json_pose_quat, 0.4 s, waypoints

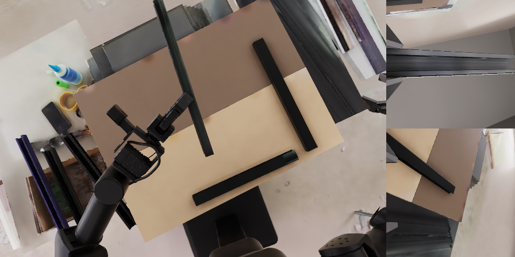R 359 -534 217, 71 41 -58, 50 -87 0, 75. L 503 -26 294, 47 -88 6, -23 -5 97, 37. Camera 396 -24 919, 5 1 -100, -35 -94 -3
{"right": {"position": [0.359, -0.534, 0.217], "rotation": [0.119, -0.859, -0.227, -0.444], "gripper": 0.075}, "left": {"position": [0.503, -0.026, 0.294], "rotation": [0.683, 0.678, 0.088, 0.257], "gripper": 0.037}}

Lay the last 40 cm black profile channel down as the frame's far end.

{"right": {"rotation": [0.119, -0.859, -0.227, -0.443]}, "left": {"position": [0.482, 0.006, 0.293], "rotation": [0.683, 0.682, 0.176, 0.192], "gripper": 0.000}}
